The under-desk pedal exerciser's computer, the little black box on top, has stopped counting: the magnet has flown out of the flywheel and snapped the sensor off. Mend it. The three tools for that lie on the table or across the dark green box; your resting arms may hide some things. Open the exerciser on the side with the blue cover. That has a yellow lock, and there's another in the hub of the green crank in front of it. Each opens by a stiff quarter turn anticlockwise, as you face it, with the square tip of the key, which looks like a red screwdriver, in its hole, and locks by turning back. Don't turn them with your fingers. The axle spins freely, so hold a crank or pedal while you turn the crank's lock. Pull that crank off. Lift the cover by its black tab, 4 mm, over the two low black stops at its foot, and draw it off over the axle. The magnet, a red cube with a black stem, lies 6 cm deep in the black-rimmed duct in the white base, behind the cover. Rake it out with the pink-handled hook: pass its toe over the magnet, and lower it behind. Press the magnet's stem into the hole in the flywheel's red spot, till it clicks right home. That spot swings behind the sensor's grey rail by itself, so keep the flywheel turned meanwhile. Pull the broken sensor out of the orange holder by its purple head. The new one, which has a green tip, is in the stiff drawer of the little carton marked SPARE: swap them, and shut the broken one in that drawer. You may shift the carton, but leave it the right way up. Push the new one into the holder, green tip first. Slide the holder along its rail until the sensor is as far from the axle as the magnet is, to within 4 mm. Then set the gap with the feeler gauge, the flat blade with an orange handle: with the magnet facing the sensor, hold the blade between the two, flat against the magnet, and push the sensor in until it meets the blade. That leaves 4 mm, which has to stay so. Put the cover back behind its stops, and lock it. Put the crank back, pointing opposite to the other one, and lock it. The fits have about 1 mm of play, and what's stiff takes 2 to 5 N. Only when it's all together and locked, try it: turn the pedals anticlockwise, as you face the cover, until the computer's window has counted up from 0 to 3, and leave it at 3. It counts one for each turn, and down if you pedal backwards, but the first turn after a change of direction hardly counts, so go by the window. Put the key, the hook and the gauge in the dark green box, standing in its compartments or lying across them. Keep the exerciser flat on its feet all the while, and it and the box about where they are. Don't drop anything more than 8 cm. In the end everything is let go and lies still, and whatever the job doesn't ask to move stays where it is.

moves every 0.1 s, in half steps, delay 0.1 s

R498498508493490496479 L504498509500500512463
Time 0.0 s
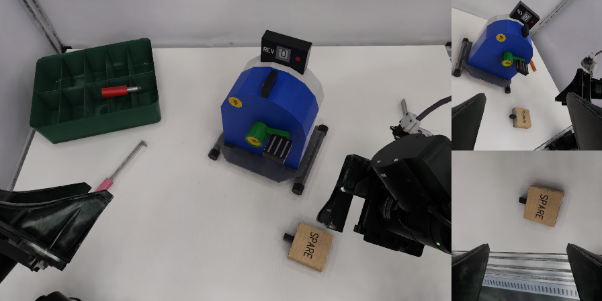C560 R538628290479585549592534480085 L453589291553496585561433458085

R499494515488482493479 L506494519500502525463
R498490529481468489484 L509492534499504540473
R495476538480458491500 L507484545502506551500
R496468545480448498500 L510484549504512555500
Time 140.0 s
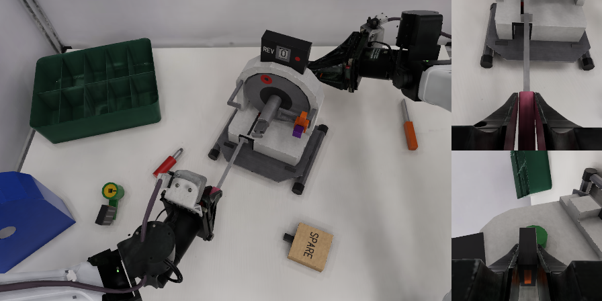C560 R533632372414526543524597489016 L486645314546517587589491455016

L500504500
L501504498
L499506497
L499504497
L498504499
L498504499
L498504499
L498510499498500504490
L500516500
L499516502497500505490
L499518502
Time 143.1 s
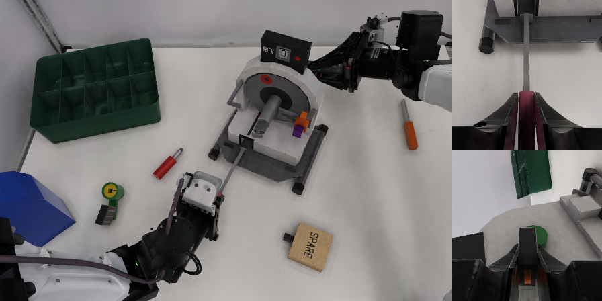C560 R533632372414526543524597489016 L487657317542526587590499456016

L505492507
L505490507
L505492507
L504496505
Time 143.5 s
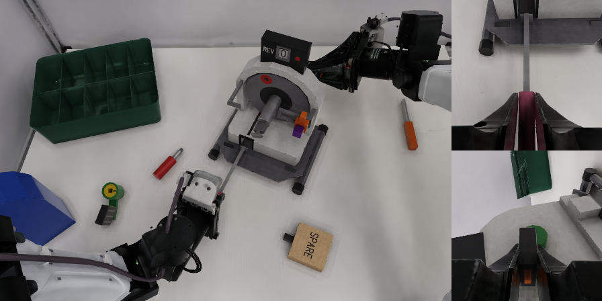C560 R533632372414526543524597489016 L487656317543525587590499456016

L503498504
hold
L501498503
hold
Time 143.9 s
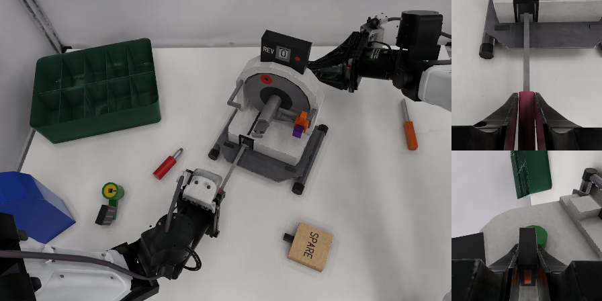C560 R533632372414526543524597489016 L488656318543525587590499456016

hold
L501502503
L501504507
L505504512500498500490
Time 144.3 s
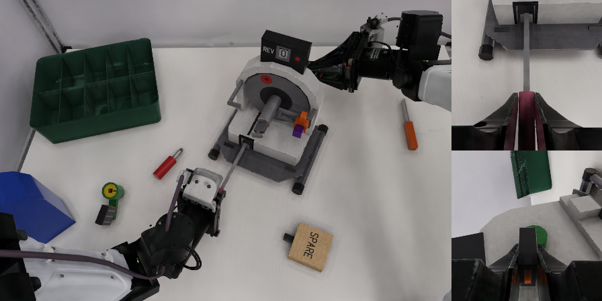C560 R533632372414526543524597489016 L488656318543525587590499456016

L506502515
L508500514503500499490
L507498515504500497490
L509498516
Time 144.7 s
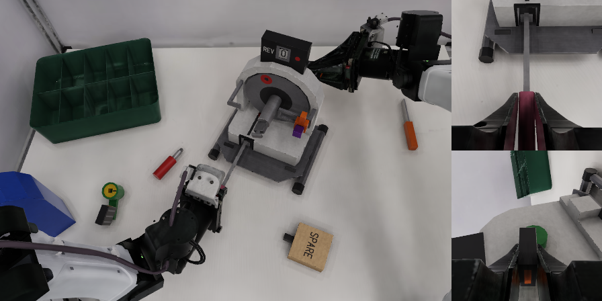C560 R533632372414526543524597489016 L489656321542524587590499456016

L510496515506500497490
L510492515506500497490
L510490515507502495490
L508490514507500495490
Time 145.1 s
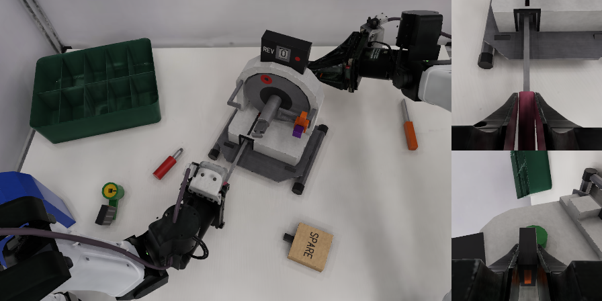C560 R533632372414526543524597489016 L490657323542523588590500456016

L509488516507500495490
L510490515506502497490
L510490515505502496490
L509490516505500496490
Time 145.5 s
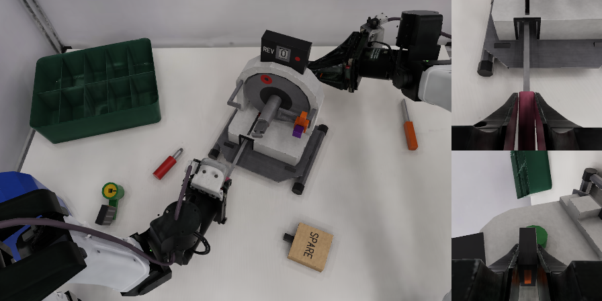C560 R533632372414526543524597489016 L491656326543519588590499457016

L509494512
L509496512
L508494514
L508494514
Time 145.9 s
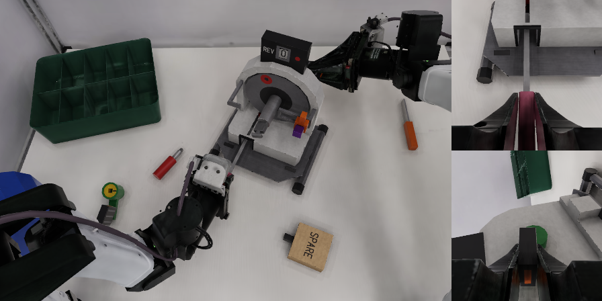C560 R533632372414526543524597489016 L492656327543518589590499457016

L510494515
L512494516
L512494516
L511494517
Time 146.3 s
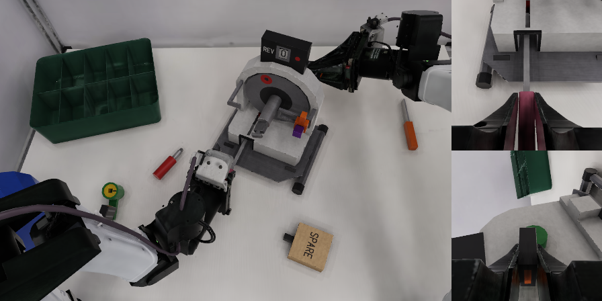C560 R533632372414526543524597489016 L493656330543518589590499457016

L509494516
L510494515
L510494515
L512494516
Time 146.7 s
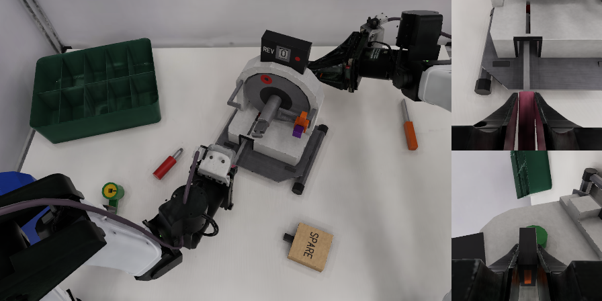C560 R533632372414526543524597489016 L494655332543518589590499457016

L510494515
L511494517
L511494517503502499490
L510494515
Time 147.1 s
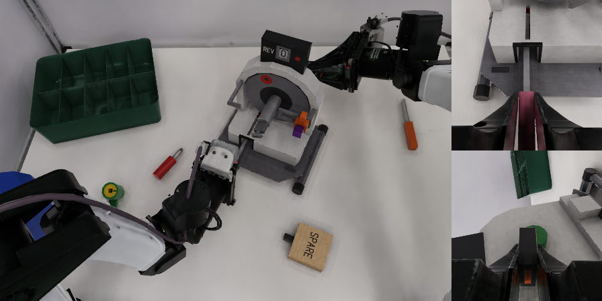C560 R533632372414526543524597489016 L495655334543518589590499457016

L510494515
L510494515
L512494516
L512494516
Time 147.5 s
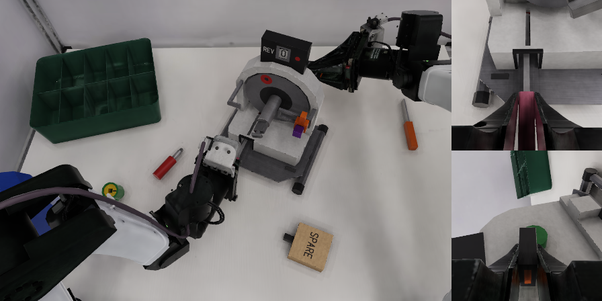C560 R533632372414526543524597489016 L496656337543518589590499456016

L512492516
L510492515
L512492516
L511494517
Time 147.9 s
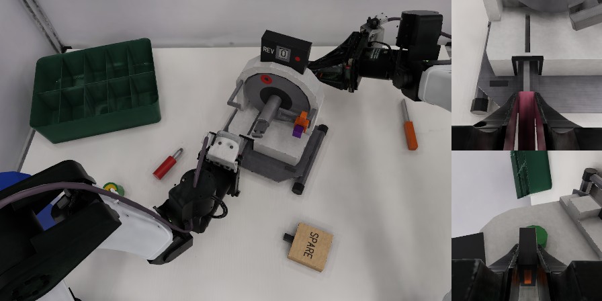C560 R533632372414526543524597489016 L498655339543518588590499456016

L512494516
L509494512
L506494506
L504494502
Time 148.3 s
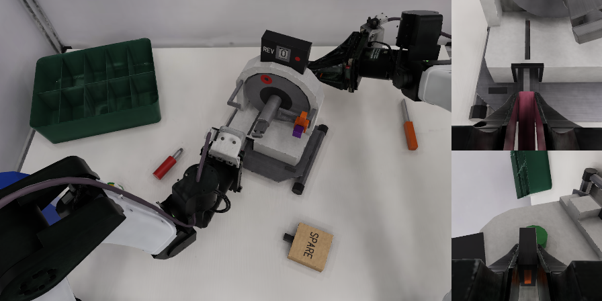C560 R533632372414526543524597489016 L499656341543518588590499456016

L504494502
L504494502
L504492502
L504494500
L504494500
L503494499
L503494499
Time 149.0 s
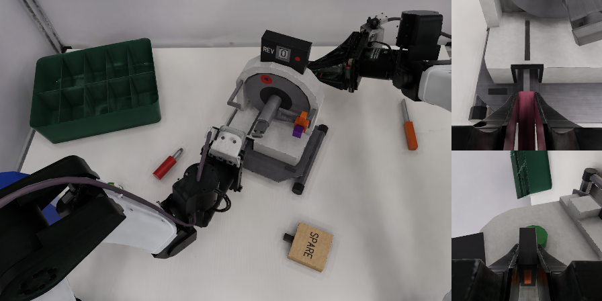C560 R533632372414526543524597489016 L499655341543518588590499456016

L503494499
L503494499
L503494499
L502494501
L502494501
L502494501
L502494501
L502494501
L502496501
L502496501
L503496499
L500496500
L500496500
L500496500
L500496500
L500496500498500499490
L500498500496500500490
L500500500495500502490
L500502500492500502490
L498504499491500504490
L498506499489500503490
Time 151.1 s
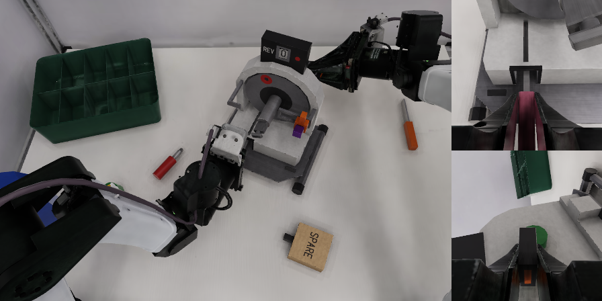C560 R533632372414526543524597489016 L499655341544520588590500455016

L496508498486498504490
L496512498486498504490
L495516497485498506490
L495518497485498506490
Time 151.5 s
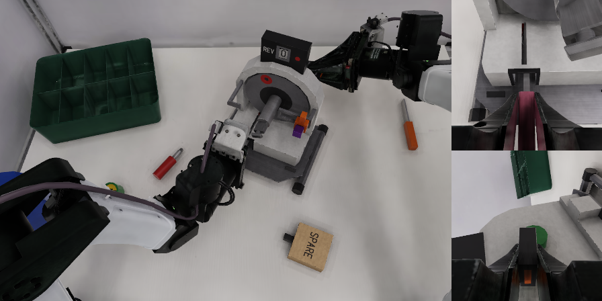C560 R533632372414526543524597489016 L500654341544523587589500455016

L491520495484498505490
L489524494483496507490
L488526493485496506490
L489526492487496507490
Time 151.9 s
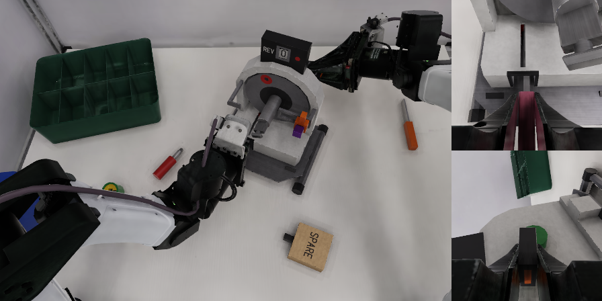C560 R533632372414526543524597489016 L500653341544526586589499455016

L489528492490498506490
L487528491490498506490
L487528491490498506490
L487526491490498506490
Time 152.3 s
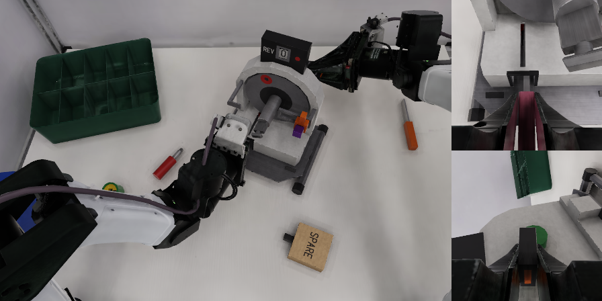C560 R533632372414526543524597489016 L500654341544527586589498455016

L487524491492498507490
L487524491492498507490
L489524492493498508490
L489524492494498506490
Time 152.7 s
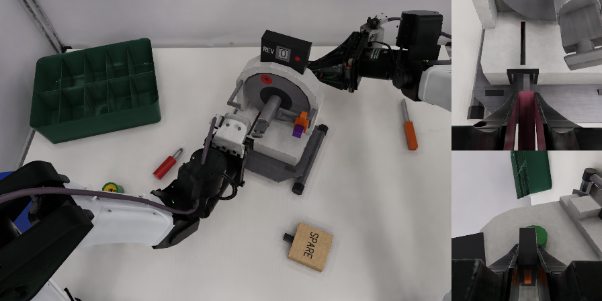C560 R533632372414526543524597489016 L500653341543528586590497456016

L489524492494498506490
L490524490494500506490
L490524490494500506490
L490522490494500506490
L484522475494500506490
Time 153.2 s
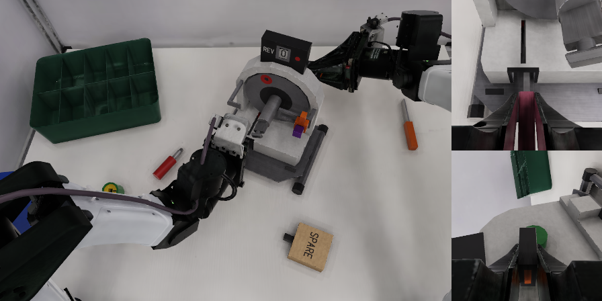C560 R533632372414526543524597489016 L500654340543528586590497456016

L478518461497500505490
L475512450
L478500449
L482490454
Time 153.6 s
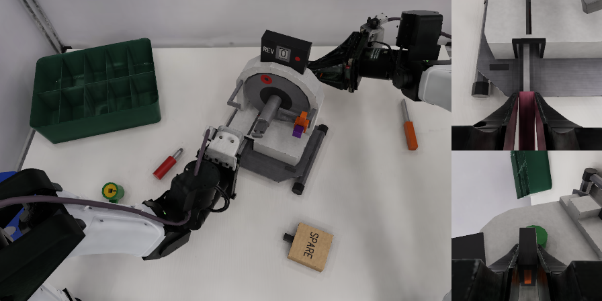C560 R533632372414526543524597489016 L494660333542535584589500455016

L487474461506498494490
L485474460507498492490
L487474461507496492490
L488474464508496490490
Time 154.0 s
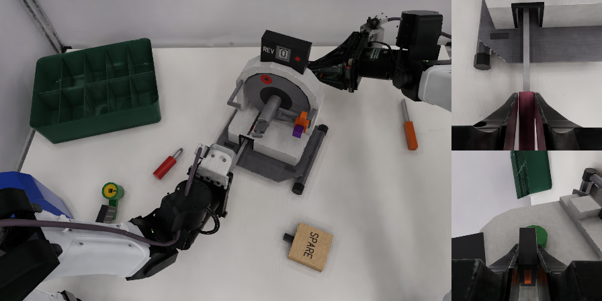C560 R533632372414526543524597489016 L490660325542536583589501455016

L491474470508496490490
L495474477508496490490
L501474489508496490490
L504474493509496491490
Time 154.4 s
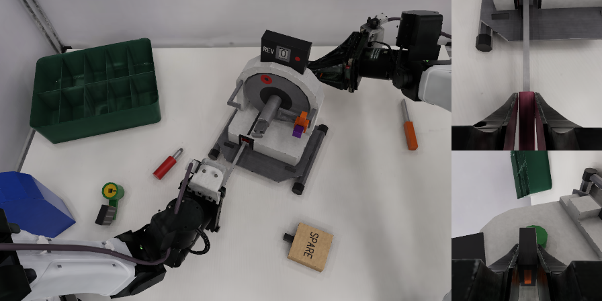C560 R533632372414526543524597489016 L487660319542536583589501455016

L505474496509496491490
L502474492509498491490
L502472492508498490490
L502472492508498490490
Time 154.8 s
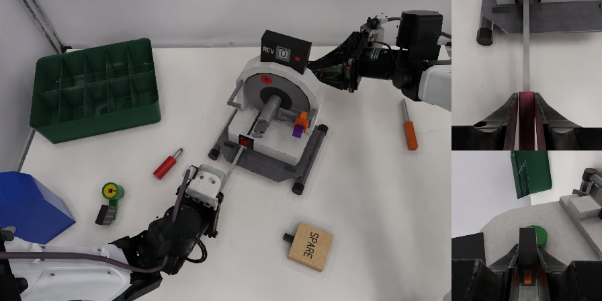C560 R533632372414526543524597489016 L486660317542536584589501455016

L504472493508498490490
L508472498508496490490
L510472503508496490490
L512474507508496490490
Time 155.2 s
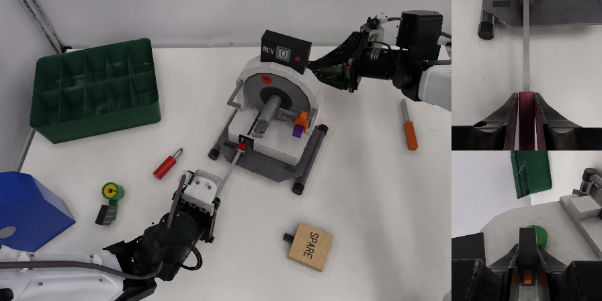C560 R533632372414526543524597489016 L485660315542536584589501455016

L513472509508498490490
L513472509508498490490
L513472509508498490490
L513474509508498490490
L513474509508498490490
L513474509508498490490
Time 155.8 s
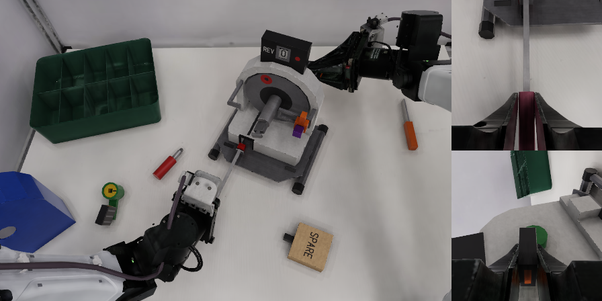C560 R533632372414526543524597489016 L485660315541536584590501456016

L513474509508500490490
L511478508507500492490
L511482506504500493490
L509488505
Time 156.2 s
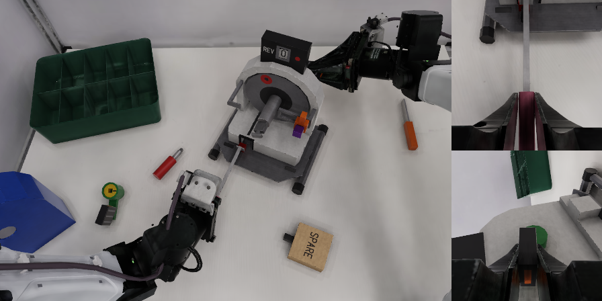C560 R533632372414526543524597489016 L486658316541532585590500456016

L505492503
L502496501
hold
hold
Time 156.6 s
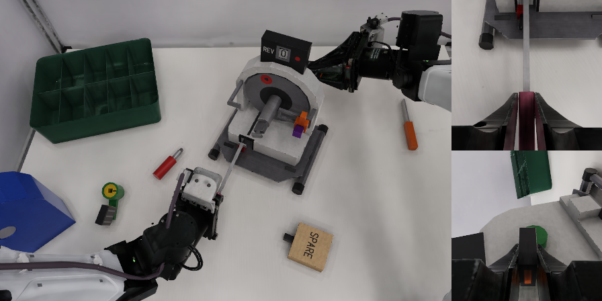C560 R533632372414526543524597489016 L487657316542531585590499456016

hold
L499504497
L498506499
L498506499
L494480503504500497490
L490454506507500492490
L478450531506502497490
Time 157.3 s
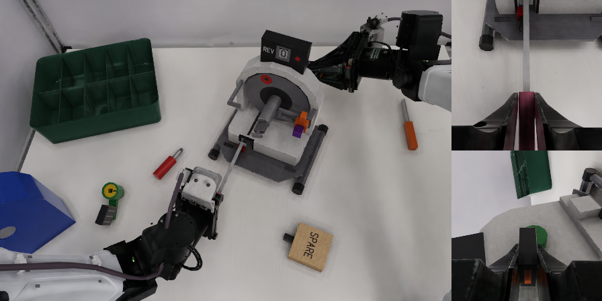C560 R533632372414526543524597489016 L487654316543529586590497456016

L468464558503500506490
L462492573498502517490
L462506570494506524490
L462510561493512526490
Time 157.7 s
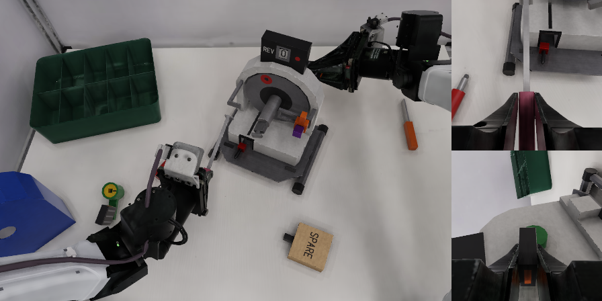C560 R533632372414526543524597489016 L480645328538524589592496462016

L459512558491514525490
L458510559492514523490
L458508559493516521490
L459506562491516520490
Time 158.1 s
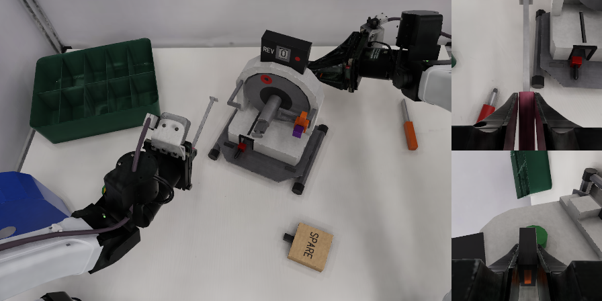C560 R533632372414526543524597489016 L472643339535528589593502463016

L462508566489516519490
L464508567489516519490
L466510566489516517490
L464514565487516516490
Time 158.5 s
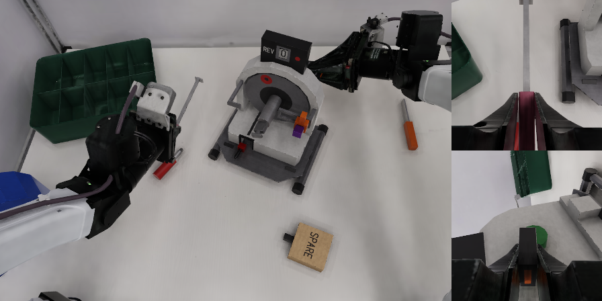C560 R533632372414526543524597489016 L464640351534531589592507462016

L464516567487514516490
L462514566486514513490
L456516563487514511490
L451518560485514510490
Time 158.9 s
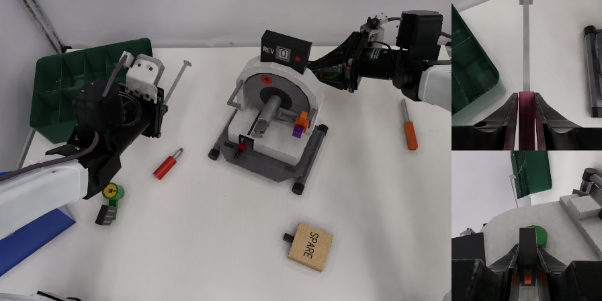C560 R533632372414526543524597489016 L457638363533536587592510461016

L448520558486514508490
L445520554486514508490
L441522550487514507490
L438522546488514505490
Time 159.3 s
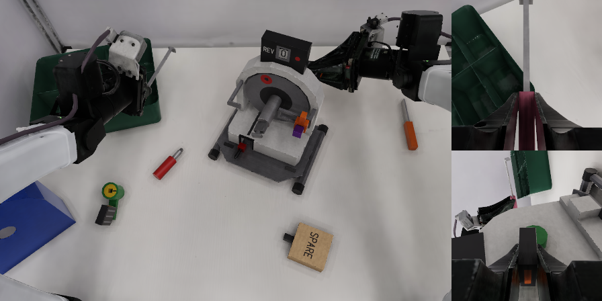C560 R533632372414526543524597489016 L446637374532540586591512461016

L436522542487514502490
L435522540487514502490
L434522537488514500490
L433522532489514499490
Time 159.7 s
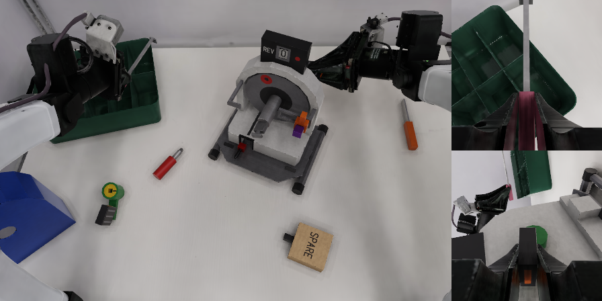C560 R533632372414526543524597489016 L434636383531542585591512461016

L430524528489514499490
L429524525489514499490
L427526521490514497490
L427528517491514495490
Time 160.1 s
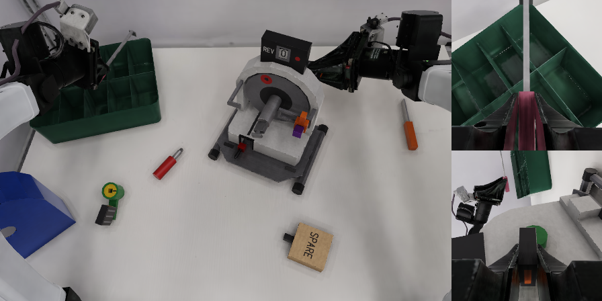C560 R533632372414526543524597489016 L420635389531543585591512461016

L429530513491514495490
L444552506488514493490
L464568503484514491490
L486574497482514490490
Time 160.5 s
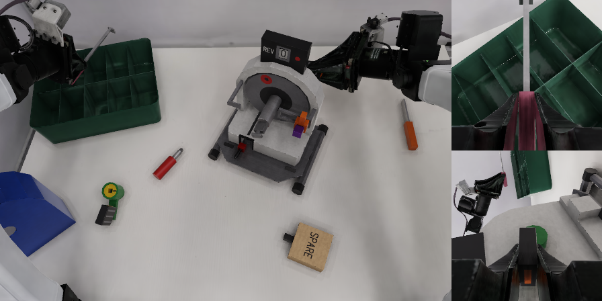C560 R533632372414526543524597489016 L408637392531544584591510461016

L501564494484514491490
L508542490489512494490
L508522493496512495490
L507516495497510496490
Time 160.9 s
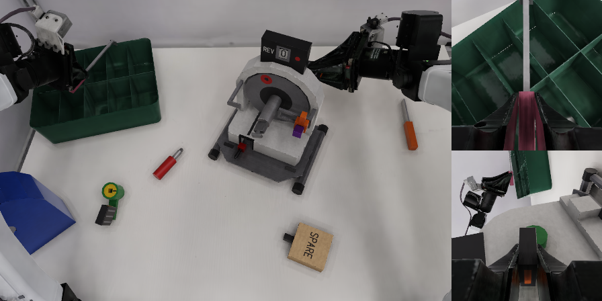C560 R533632372414526543524597489016 L407644392533549581591506459016

L506516494498510495490
L506516494497510494490
L505518496496508495490
L502518496496506495490
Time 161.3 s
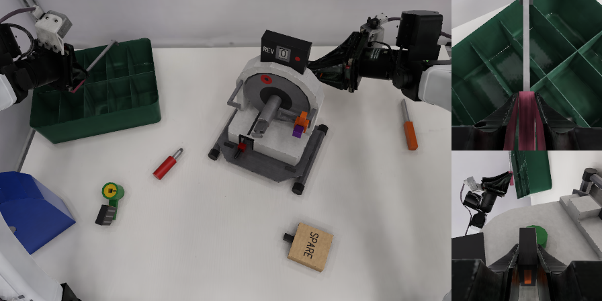C560 R533632372414526543524597489016 L407644392536548580590505456016

L502516496
L504508497
hold
L500502500
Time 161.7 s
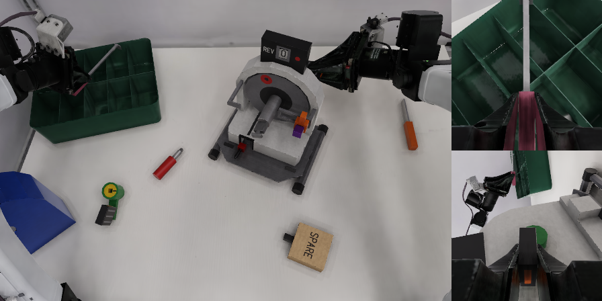C560 R533632372414526543524597489016 L408646391539549578589503454016

hold
L498504499
L498504499
L498506499
L498516499497498501490
L498526499496498500490
L498532499494498499490
L498528499494498499490
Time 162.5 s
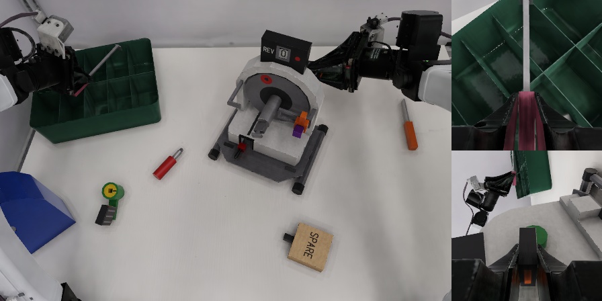C560 R533632372414526543524597489016 L408648391539550578589502454016

L498524499
L498518499496498500490
L498518499
L498522499496498500490
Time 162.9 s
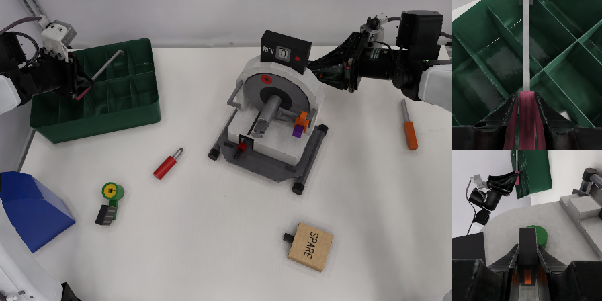C560 R533632372414526543524597489016 L408651391539551577589500454016

L498522499
L498518499
L498510499
L498506499
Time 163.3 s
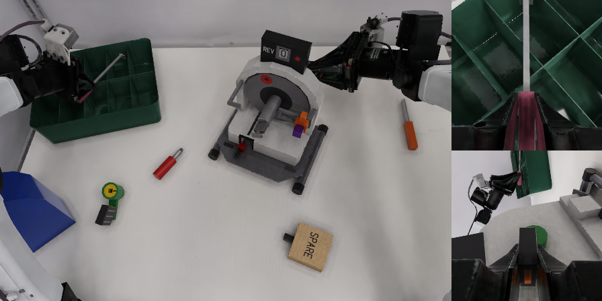C560 R533632372414526543524597489016 L408653391540552576589499454016

L498504499
L498504499499498502523
L498504499499498502523
L498506499499498502522
L498504499
